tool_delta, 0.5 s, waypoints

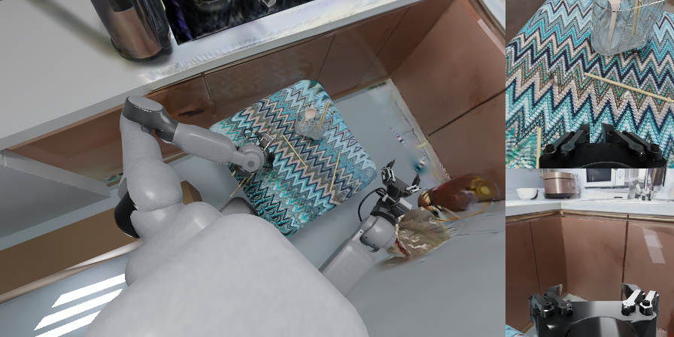R 540 874 247, 57 27 77, 80 0 -59, 88. L 78 1069 368, 30 87 38, 80 -1 -60, 16. Camera 1148, 0 96 26, 100 0 0

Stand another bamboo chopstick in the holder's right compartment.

L460486524502466500501
